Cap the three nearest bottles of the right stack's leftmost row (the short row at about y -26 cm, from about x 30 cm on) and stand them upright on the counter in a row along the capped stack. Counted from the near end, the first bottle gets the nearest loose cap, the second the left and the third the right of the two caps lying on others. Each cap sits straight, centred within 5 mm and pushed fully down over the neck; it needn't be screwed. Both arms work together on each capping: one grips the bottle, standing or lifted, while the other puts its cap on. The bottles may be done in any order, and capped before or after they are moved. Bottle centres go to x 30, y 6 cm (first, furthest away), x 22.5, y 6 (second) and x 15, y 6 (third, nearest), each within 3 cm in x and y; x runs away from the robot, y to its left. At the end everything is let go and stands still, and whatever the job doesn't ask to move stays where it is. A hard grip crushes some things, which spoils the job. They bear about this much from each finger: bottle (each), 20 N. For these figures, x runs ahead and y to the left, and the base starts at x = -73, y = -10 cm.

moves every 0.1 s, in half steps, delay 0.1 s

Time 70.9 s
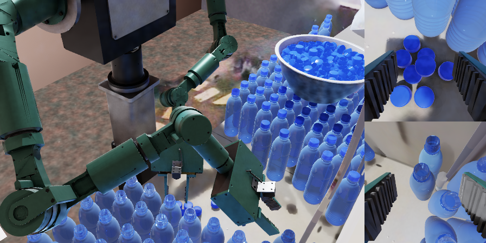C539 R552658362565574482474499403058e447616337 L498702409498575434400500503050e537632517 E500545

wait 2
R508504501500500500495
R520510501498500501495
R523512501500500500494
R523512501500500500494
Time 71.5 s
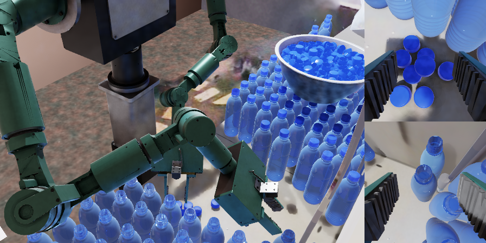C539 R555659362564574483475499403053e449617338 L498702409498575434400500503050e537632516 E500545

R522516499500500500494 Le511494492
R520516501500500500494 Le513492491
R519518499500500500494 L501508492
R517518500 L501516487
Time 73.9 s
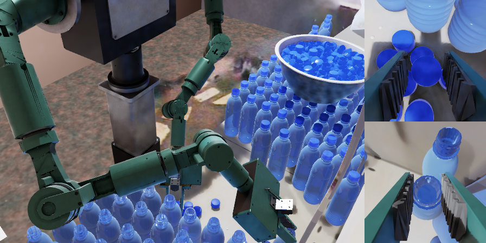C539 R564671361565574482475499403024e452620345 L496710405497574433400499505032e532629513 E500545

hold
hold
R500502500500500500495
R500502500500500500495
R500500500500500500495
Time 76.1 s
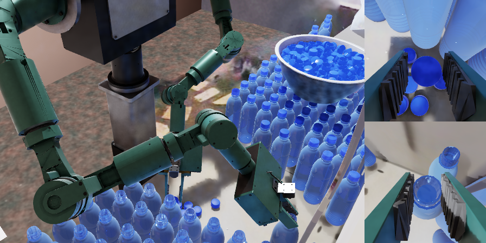C539 R563662365563575482475499403024e456617345 L496697405496574433400499504032e541625510 E500545

R502492503
R503492505
R503492505
R502494503
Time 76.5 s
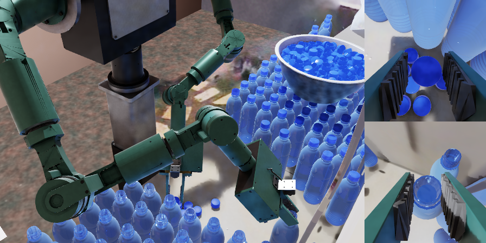C539 R564661366563575482475499403024e457617345 L497697405497574433400500504032e542624509 E500545

hold
hold
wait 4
L501500502e501502502
L504496509504498502500e507506507
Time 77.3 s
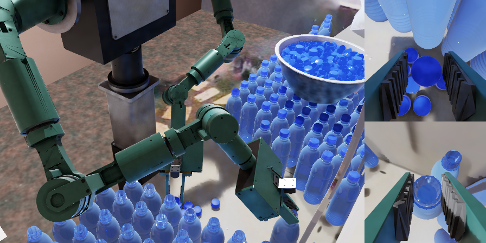C539 R564660366563575482475499403024e457617345 L497697405497574433400500505032e543625509 E500545

L509490520506496505500e516510513
L513482530509496509500e528514519
L522474536510496510500e534518527
L531464541511496512500e539522534
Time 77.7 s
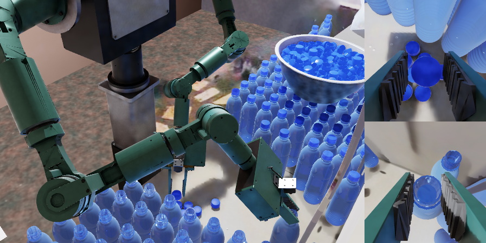C539 R564660366563575482475499403024e457617345 L499694410494577437400495502032e547627512 E500545

L541450547512498514500e543524541
L553436551509500513500e547524546
L568426555506500513500e548526554
L583416559504502509500e547524557
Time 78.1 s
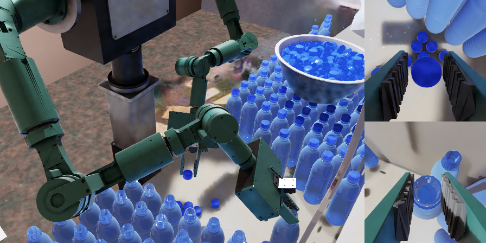C539 R564660366563575482475499403024e457617345 L508682420487581442401486501032e556631521 E500545

L595410565500504507500e546524563
L606408575496504505500e544522567
L612408583493504500500e541520569
L614412589492506496500e537516567
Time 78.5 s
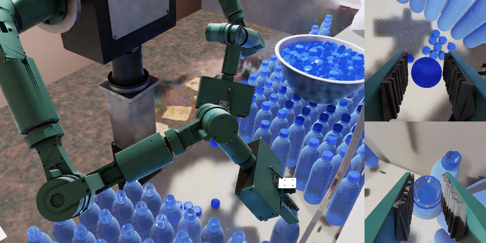C539 R564660366563575482475499403024e457617345 L528662434482579442402481505032e565636534 E500545

L612420593491506491500e533514565
L604428593489504488500e529510563
L593438591490504485500e524508559
L579452584491504484500e520506549
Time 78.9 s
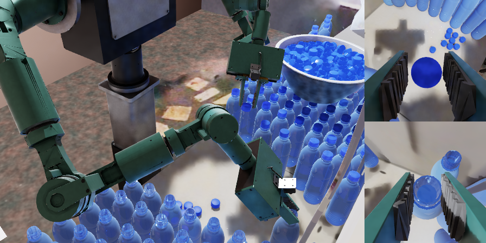C539 R564660366563575482475499403024e457617345 L551645453485576437401489511032e572638546 E500545

L562462571494502487500e514504541
L545474554495500489500e511504529
L526486533497500492500e505502518
L509496513e502500506
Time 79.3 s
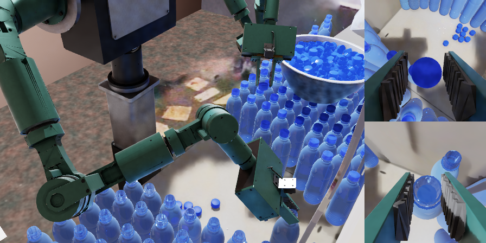C539 R564660366563575482475499403024e457617345 L562638466490574434401499513032e575639554 E500545

L504500502
hold
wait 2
R501506526501498502500e506502508
R502516597505490504500e527504532
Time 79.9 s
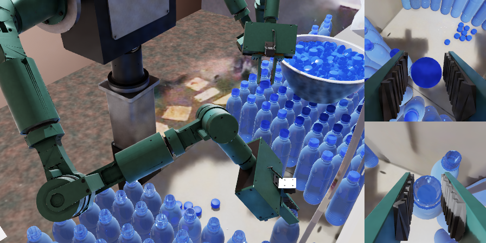C539 R564660367563575482475499403024e458617347 L563637467491574434401499513032e575639555 E500545

R499526684508480504500e551504562
R486526752508472504500e569500591
R468516784505466504500e578490611
R449500783500464500500e576480622
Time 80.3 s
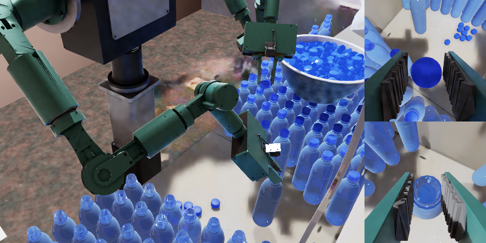C539 R562666407562578496490503401024e468616360 L563637467491574434401499513032e575639555 E500545

R436488757497464495500e566472622
R433484714495468493500e554468611
R444482657494476492500e538470588
R465486593495484493500e522480556
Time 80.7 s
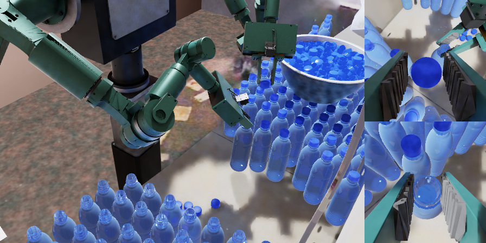C539 R550664457564576509513501401024e481611382 L563637467491574434401499513032e575639555 E500545

R485494535498492497500e508492521
R497500507
hold
hold
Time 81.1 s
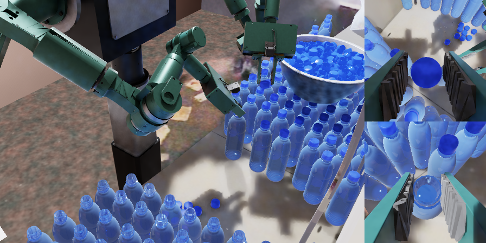C539 R547663464565575511518499402024e483609388 L563637467491574434401499513032e575639555 E500545

hold
hold
R506504505
R512508514
R514512520
